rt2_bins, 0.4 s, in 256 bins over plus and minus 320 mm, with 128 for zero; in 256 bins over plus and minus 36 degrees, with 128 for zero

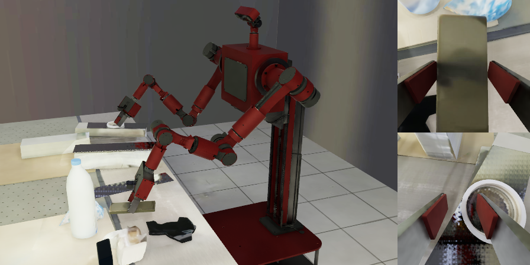R 586 -473 82, 65 6 -76, 9 -100 0, 40. L 735 385 53, 43 -12 -89, -26 -97 0, 71. Base. Head 0 45. Camera 1075 1844 875, -36 -87 -34, -92 38 0

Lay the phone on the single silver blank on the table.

0 128 128 128 128 128 128 145 127 128 129 128 128 128 171 128 128 128 128 128
